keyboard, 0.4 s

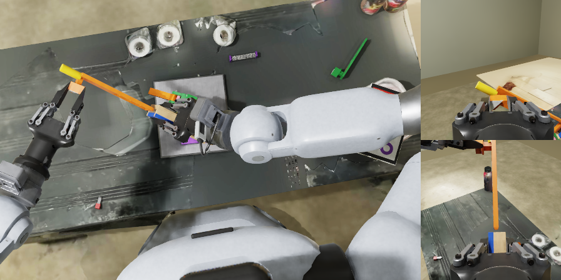R -117 1159 249, -68 67 30, 38 -2 92, 27. L -267 1048 274, 36 24 90, 93 1 -38, 30. Camera 1500, 0 99 16, 100 0 0

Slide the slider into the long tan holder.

R> x27 L> d5 f4 s2 x30
